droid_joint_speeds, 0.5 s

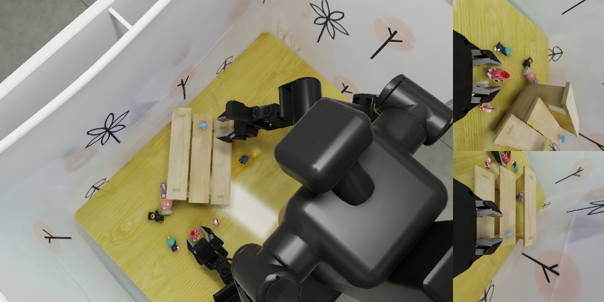R joints 5 -21 31 -137 -19 71 -3, 349 -5 181, 55 49 -68, 67 -74 0, 51. L joints 59 25 -3 -114 20 -1 11, 183 286 41, 78 -3 -62, -4 -100 0, 50. Camera 101 225 1349, 16 -16 -98, -72 -69 0

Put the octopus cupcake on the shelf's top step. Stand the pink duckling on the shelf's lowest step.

[0.11, -0.04, 0.00, -0.12, 0.00, 0.01, -0.05, 0.51, 0.10, 0.01, 0.02, -0.06, 0.00, -0.03, 0.01, 0.52]
